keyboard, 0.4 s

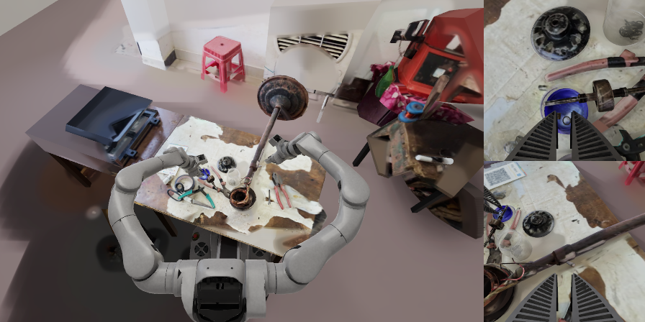R 167 1135 755, -33 88 33, 71 0 71, 20. L -213 1301 765, 21 94 28, 39 18 -90, 20. Camera 1335, 2 84 55, 100 -2 0

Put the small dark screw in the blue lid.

R> z2 L> d14 r39 s33 e15 j3
